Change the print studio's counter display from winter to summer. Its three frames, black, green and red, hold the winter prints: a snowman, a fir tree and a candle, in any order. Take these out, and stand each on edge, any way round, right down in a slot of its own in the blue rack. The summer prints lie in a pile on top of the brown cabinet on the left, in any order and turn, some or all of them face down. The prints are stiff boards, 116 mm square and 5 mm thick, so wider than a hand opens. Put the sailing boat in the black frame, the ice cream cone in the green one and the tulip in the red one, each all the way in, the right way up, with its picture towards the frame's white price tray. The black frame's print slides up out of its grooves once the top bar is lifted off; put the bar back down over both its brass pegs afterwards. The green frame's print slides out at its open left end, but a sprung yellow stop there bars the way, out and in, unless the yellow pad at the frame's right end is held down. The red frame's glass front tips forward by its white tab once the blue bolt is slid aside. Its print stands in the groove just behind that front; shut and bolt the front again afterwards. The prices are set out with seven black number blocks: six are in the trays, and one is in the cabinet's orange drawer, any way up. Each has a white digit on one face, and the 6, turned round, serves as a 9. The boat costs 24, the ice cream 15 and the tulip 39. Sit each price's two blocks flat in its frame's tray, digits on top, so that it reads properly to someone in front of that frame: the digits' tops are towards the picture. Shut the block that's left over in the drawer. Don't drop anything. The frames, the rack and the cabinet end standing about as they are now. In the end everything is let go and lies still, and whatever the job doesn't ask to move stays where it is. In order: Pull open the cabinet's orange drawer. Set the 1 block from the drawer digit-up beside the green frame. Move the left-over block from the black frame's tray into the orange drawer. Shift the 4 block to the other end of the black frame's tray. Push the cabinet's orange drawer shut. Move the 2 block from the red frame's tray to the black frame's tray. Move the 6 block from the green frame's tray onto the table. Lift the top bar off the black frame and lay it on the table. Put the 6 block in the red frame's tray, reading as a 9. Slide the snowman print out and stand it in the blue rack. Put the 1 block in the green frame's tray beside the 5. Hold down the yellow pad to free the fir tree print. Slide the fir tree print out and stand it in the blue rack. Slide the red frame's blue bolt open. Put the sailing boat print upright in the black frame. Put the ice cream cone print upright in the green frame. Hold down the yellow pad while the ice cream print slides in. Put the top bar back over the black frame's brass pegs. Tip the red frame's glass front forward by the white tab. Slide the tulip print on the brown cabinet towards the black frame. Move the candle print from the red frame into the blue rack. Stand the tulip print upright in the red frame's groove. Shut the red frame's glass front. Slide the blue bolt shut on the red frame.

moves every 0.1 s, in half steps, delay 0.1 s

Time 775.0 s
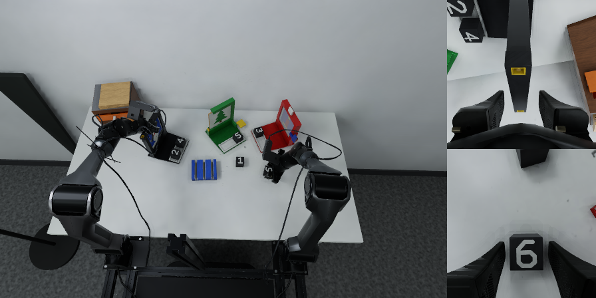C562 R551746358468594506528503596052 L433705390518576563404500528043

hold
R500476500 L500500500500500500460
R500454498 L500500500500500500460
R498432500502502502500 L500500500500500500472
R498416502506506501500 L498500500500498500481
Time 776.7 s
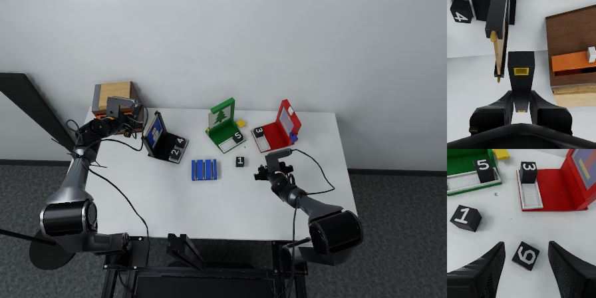C562 R551730356496572569598491515052 L419691384514570570401506514020

R514512500516570524500 L371560434516428473490
R512526498513554516500 L371570434511424478490
R505530505509530509500 L373580438501424492490
R501532510509514505500 L375588438490428501490
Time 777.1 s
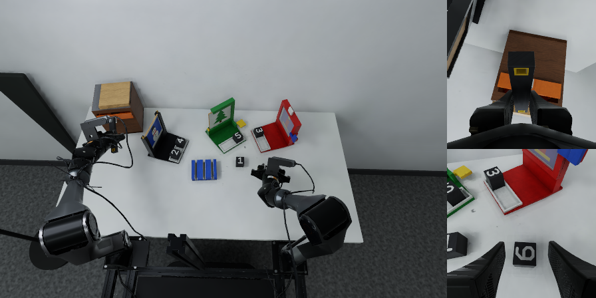C562 R553734354515568572597502477052 L397702374493563577405520474020

R498518510507504503500 L380598441481430507490
R497504509 L382610441473432508490
R499496506 L392620443470432504490
R501496504 L405622445470434500490
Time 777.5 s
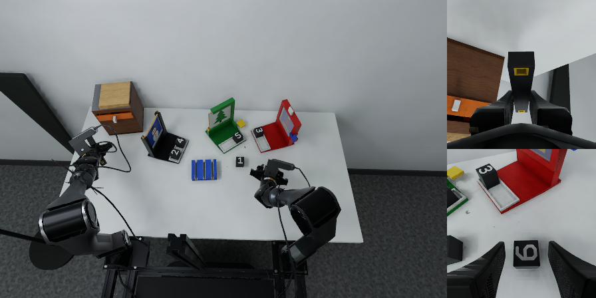C562 R552738355517566573596506473052 L374720364458570557425509434020

R501496504 L435606459477450497490
R500496502 L460586476488464498490
R500496502 L483562492498482498490
L494552501500494500490
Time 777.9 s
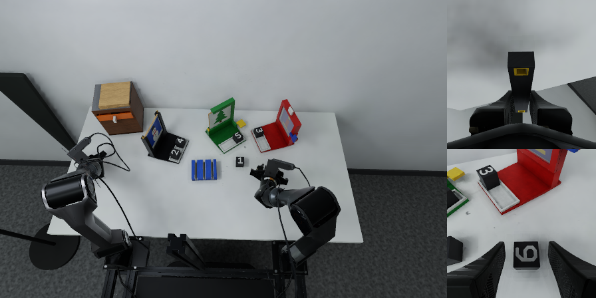C562 R552737355517566573596505473052 L365736358447576537444501417020

L501540504
L504536501
L506530497
L505530495
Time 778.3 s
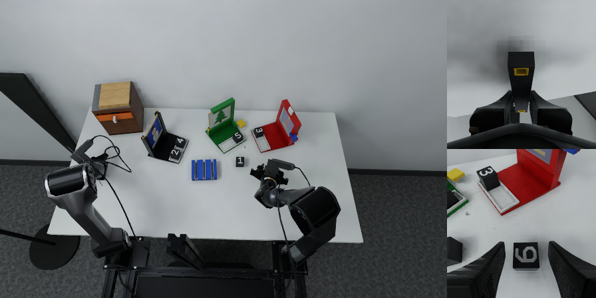C562 R553737355517566574596505473052 L364742360446576537445501417020

L505522493
L505514491
L505508491
L505508491
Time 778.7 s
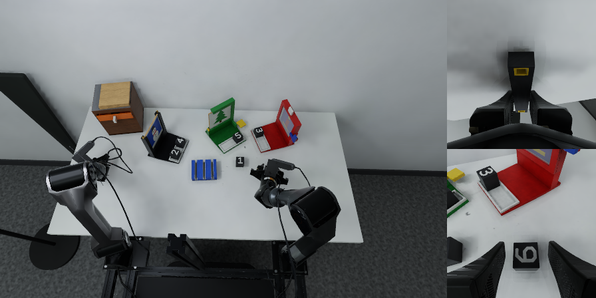C562 R553737355517566574596505473052 L364744360446576537445502417020

L505506491
L505508491
L505506493
L503502495
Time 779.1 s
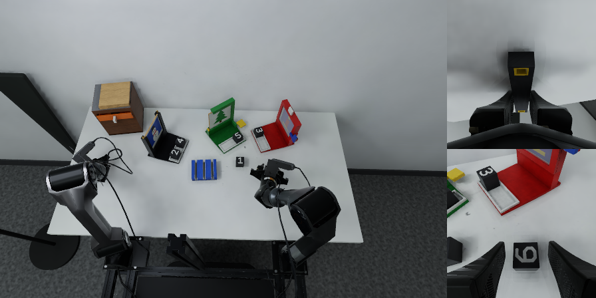C562 R553737355517566574596505473052 L364745359446576537445501417020

hold
hold
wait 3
L500500500502500500525
L500500500502500500525
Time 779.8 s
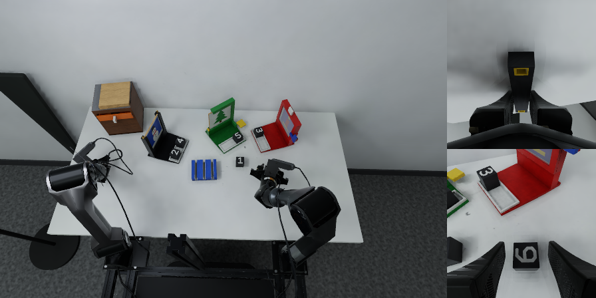C562 R553737355517566574596505473052 L364745359446576536444501417022

L500500500502500500519
hold
hold
hold
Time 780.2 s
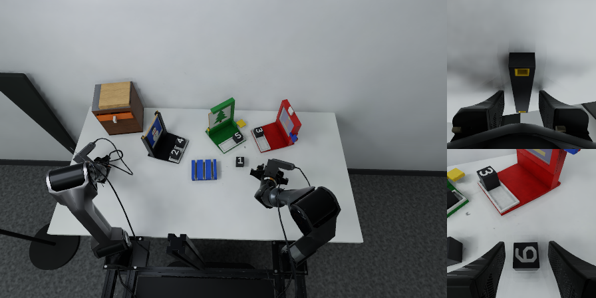C562 R553737355517566574596505473052 L364745359447576537444501417043

hold
L515482490
L529464479
L550438482502512500487
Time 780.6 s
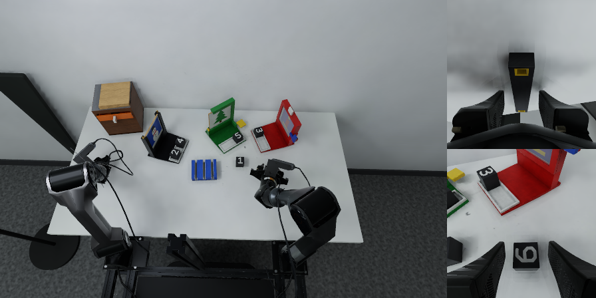C562 R553737355517566574596505473052 L365744358447576537444502417043

L567422488506522497487
L591408515515546492493
L611398536521564489500
L623394554523572480500
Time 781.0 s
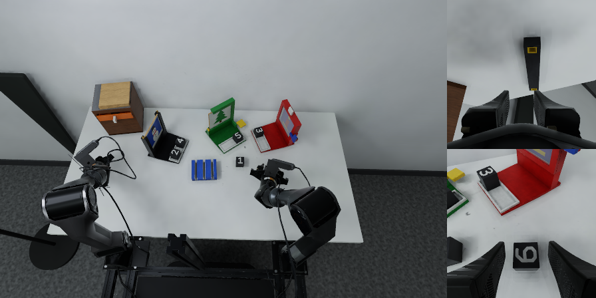C562 R553737355517566574596505473052 L376730357454574549433507426031

L630390561521576479500
L631388567515576482500
L630382570512576486500
L629388568500578498500
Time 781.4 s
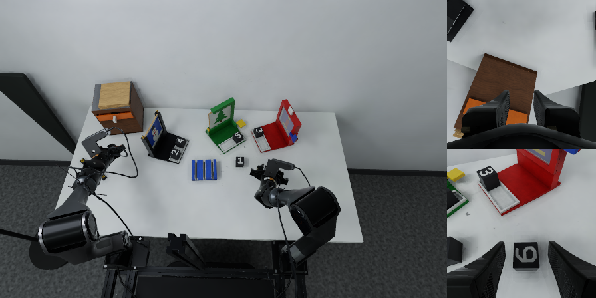C562 R553737355517566574596505473052 L399711369491570571409524466031

L635394565491580507500
L634426559480578525500
L631466553471576539500
L602514547473560538500
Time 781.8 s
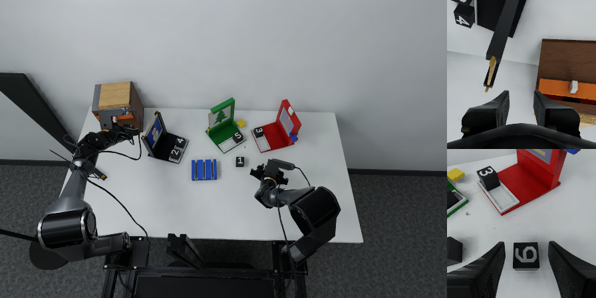C562 R553737355517566574596505473052 L419696379514573567401516503031

L574546546479546534500
L542556540487526520500
L524550537493512509500
L512526525
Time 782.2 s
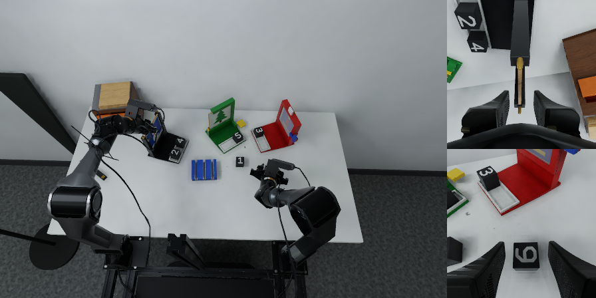C562 R553737355517566574596505473052 L432706387516584552404501527031

L505504518
L504492512
L503490510
L503490510
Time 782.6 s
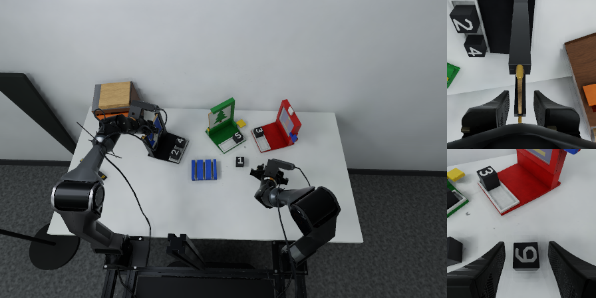C562 R553737355517566574596505473052 L432707388515584552404501527031

L503490510
L503494506
hold
hold
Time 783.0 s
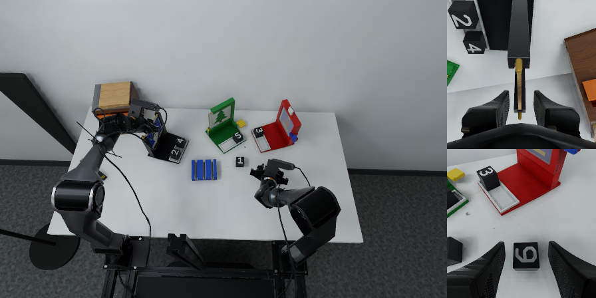C562 R553737355517566574596505473052 L432706389516583553404500528030

hold
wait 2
R500520500 L503512510
R498538500 L507526519
R498550500 L508534525
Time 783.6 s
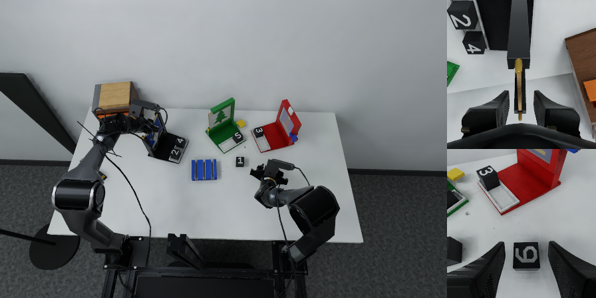C562 R552739355517565574596505473052 L432707389516583553404500528030

R498552500 L506536527
R498534500 L505522519
R500518500 L501508510
R500506500
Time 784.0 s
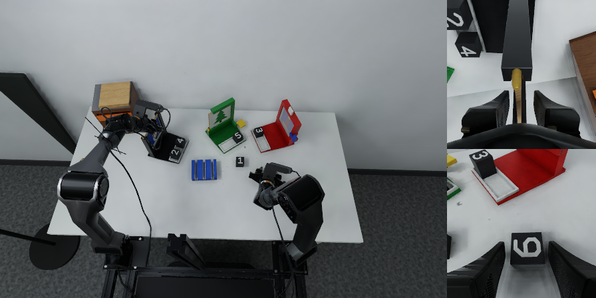C562 R552746355517566574596505473052 L433713393516584553404501528030

R502504498
R502504498
R502504498
R502504498
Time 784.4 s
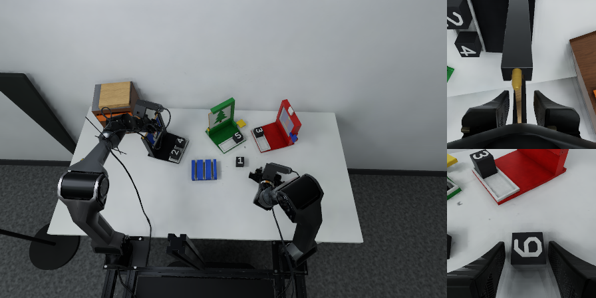C562 R552746355517565574596505473052 L433713393516583553404501528030

hold
R502500500500498500460 L500498500502500500470
R500500500500498500460 L500498500502500500470
R500500500500500500463 L500500500500500500485
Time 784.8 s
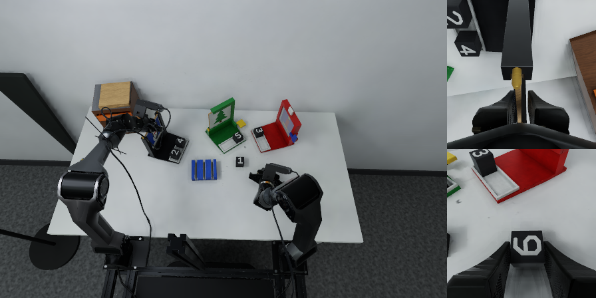C562 R552746355517566574596504474035 L434713393516583553404501528010

R500500502500500500468
R502500502500502500468
R502500502500502500468
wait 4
R500474500 L493472495500498502496
R500448500 L487444492
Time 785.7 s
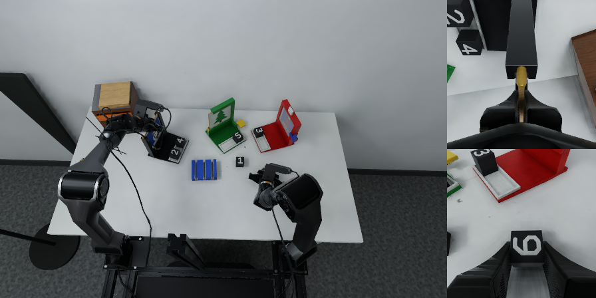C562 R552746355517566574597504474033 L434713393516583553404501528005

R498426502 L489418494
R496420503 L491404493
R491438524503486504490 L493402493
R486454544505474507490 L493402493
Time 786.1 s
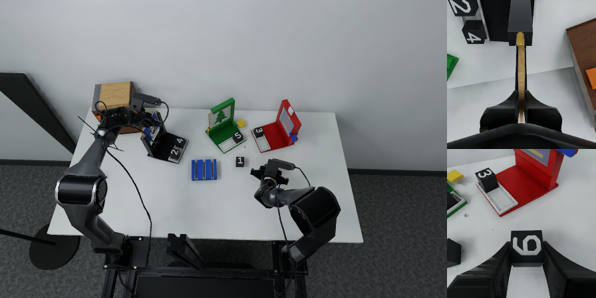C562 R553734356518565574596504474033 L433700393516583553404501528005

R483470565507462509490 L493402493502496500496
R479476578509454509490 L493402493
R478482580509452507490 L495410495500494500496
R479490578505452503490 L497416494498494498496
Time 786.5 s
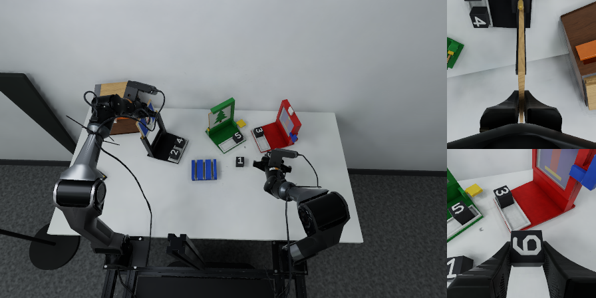C562 R552731368499561579599510494033 L433685393516583553404501528005

R480496572500454498490 L525434480497484492496
R484498569497454494490 L556456467492474487496
R487504565497456490490 L593498444490468489496
R493508560494460489490 L614520424491466495496
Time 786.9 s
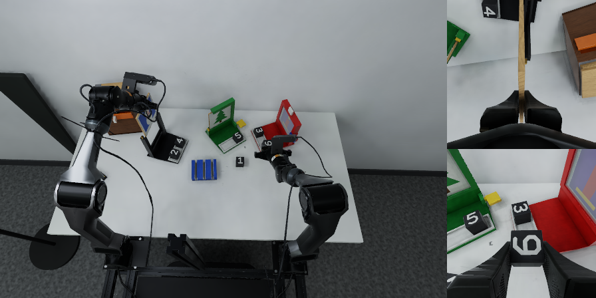C562 R550731380482561577598510515033 L438678390513585552402504518005

R495518547494468487490 L617544414496468499496
R500528538494476487490 L611560415498470502496
R501540522497486490490 L605570420504474501496
R506546511497494494490 L602576422509478503496
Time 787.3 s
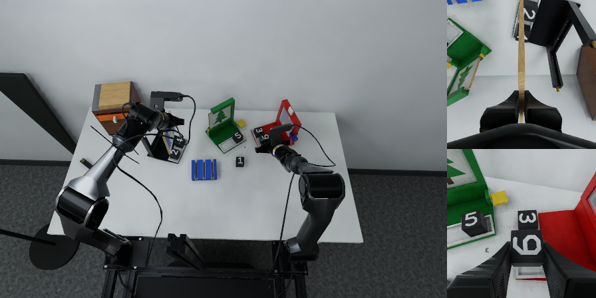C562 R549736388472565570594505533033 L460689374502587549400502501005

R505528505 L593582432512482500496
R503506506 L584588439514484498496
R503494506 L559584461510490499496
R503492506 L537582478506494499496
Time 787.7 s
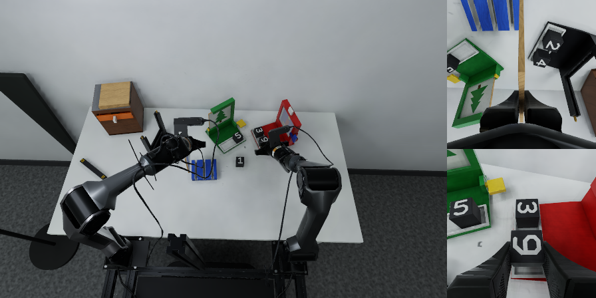C562 R549740389472566569594505534033 L473702362496584554400501492005

R503492504 L519568493
R503492504 L510560499
R503494504 L506538499
R501494504 L506520497
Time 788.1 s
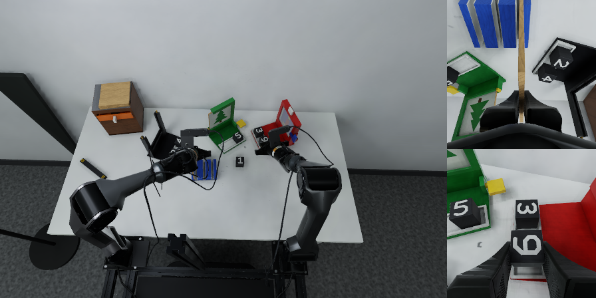C562 R549740389472566569594504534033 L475712362495584555400501491005

R500494502 L504510497
R500494502 L504506497
R500496502 L504506497
R500496502 L504506497
R500496502 L502506498
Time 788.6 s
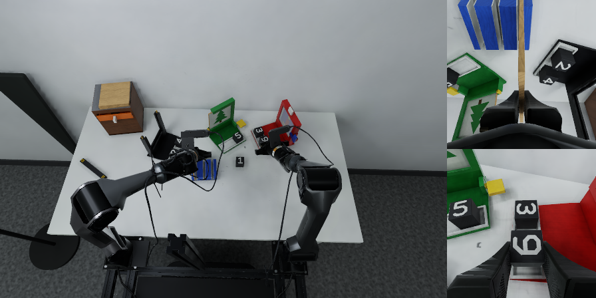C562 R550740389472566570594504534033 L475712362496583555400501491005

L502506498
hold
hold
hold
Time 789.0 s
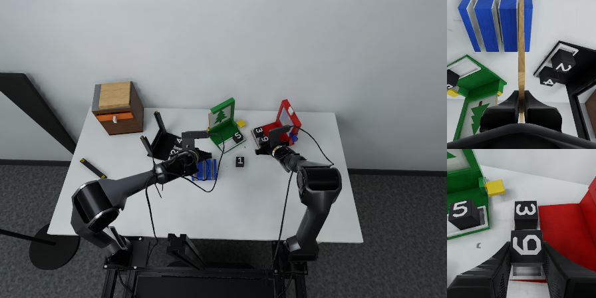C562 R550740389472566570594504534033 L475713362496583555400500491005

hold
R500510500502500500490 L500510500
R502524500504500501490 L500522500
R502522498 L500532500
R503526491 L500536502
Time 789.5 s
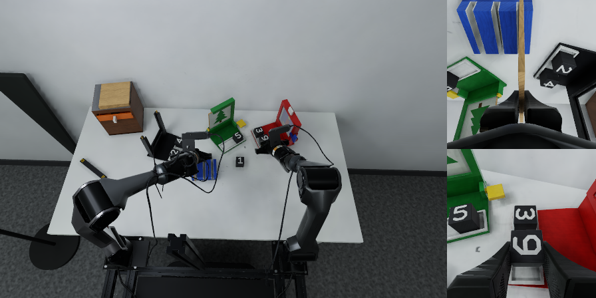C562 R550739390471563572594503534033 L475715362496583555400501491005

R502524488 L500534502
R500522488 L498532502
R500522488494500499490 L498518502
R500522488494500499490 L498508500
